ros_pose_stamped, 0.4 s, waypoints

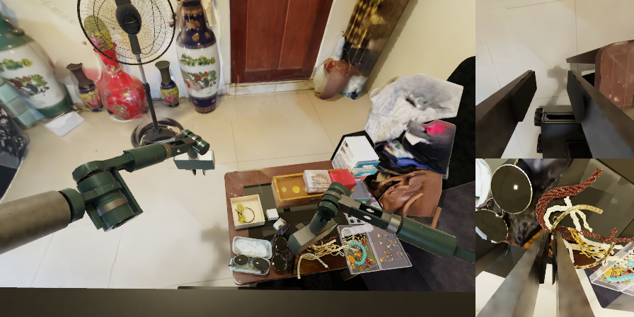R 366 -232 79, -2 -1 -100, 50 -86 0, 5. L 677 178 87, 18 0 -98, 0 -100 0, 35. Base. Camera 108 0 913, 62 1 -79, 1 -100 0
right_pose: {position: {x: 0.3658, y: -0.2323, z: 0.0788}, orientation: {x: 0.966, y: 0.260, z: -0.008, w: 0.002}}
right_gripper: {position: 0.0048}
left_pose: {position: {x: 0.6770, y: 0.1785, z: 0.0871}, orientation: {x: -0.996, y: -0.001, z: -0.088, w: 0.002}}
left_gripper: {position: 0.0351}
base: {forward: 0.0000, left: 0.0000, turn_left: 0.000}

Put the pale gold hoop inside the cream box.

right_pose: {position: {x: 0.3674, y: -0.2323, z: 0.0944}, orientation: {x: 0.965, y: 0.261, z: -0.007, w: 0.002}}
right_gripper: {position: 0.0000}
left_pose: {position: {x: 0.6770, y: 0.1784, z: 0.0870}, orientation: {x: -0.996, y: -0.002, z: -0.087, w: 0.002}}
left_gripper: {position: 0.0344}
